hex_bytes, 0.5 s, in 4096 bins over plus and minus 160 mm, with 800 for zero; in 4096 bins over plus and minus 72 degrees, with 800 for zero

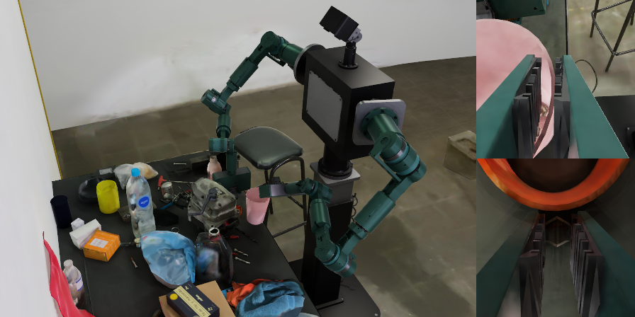R -27 1373 1665, -1 100 0, -94 -1 -33, 13. L 117 1227 1556, -38 64 67, 92 19 34, 8. Camera 1391, 0 56 83, 100 0 0

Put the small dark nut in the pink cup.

7F87F07B6800800800E7D800800800800800800F64
